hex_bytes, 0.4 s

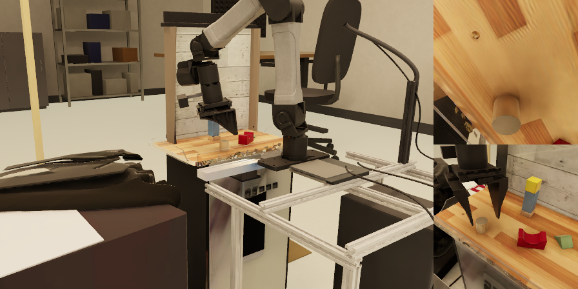R 50 258 1176, 18 98 1, -14 1 99, 54. Camera 324, 0 25 97, 100 -1 0

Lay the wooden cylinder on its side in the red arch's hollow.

7F98017FF800800800464
